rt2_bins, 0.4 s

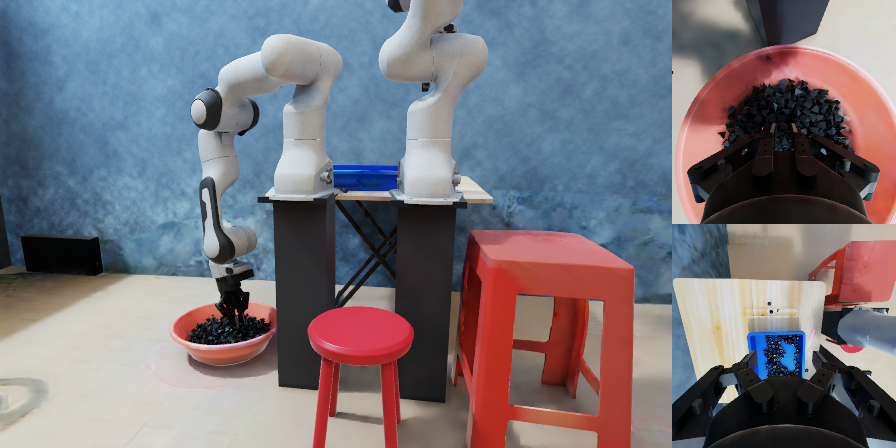R 324 -155 844, -3 0 -100, -100 -1 3, 85. L 116 421 103, -12 -26 -96, -91 42 0, 21. Camera -1143 -119 712, 96 17 -21, 17 -99 0

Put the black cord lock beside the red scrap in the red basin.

0 128 128 128 128 128 128 0 128 128 127 128 128 128 241
